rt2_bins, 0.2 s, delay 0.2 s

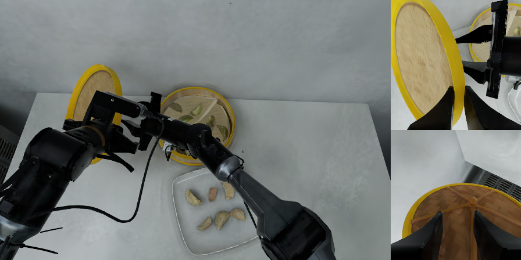R 463 179 213, 46 84 -29, -82 28 -51, 37. L 385 187 275, 56 1 -83, -27 -94 -19, 11. Camera 149 0 777, 43 1 -90, 2 -100 -1

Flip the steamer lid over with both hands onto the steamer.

0 128 128 128 128 128 128 158 128 128 128 128 129 127 255
